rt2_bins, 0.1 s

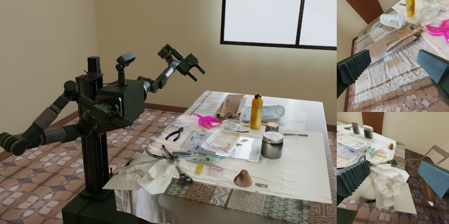R 341 -466 221, 93 2 -38, 14 -95 28, 86. L 418 471 228, 77 -1 -63, -33 -86 -38, 86. Base. Head 0 40. Camera 1005 -1740 799, -32 88 -34, 94 34 0

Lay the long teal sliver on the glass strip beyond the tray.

0 128 128 128 128 128 128 0 128 128 128 128 128 128 1 132 129 128 128 128
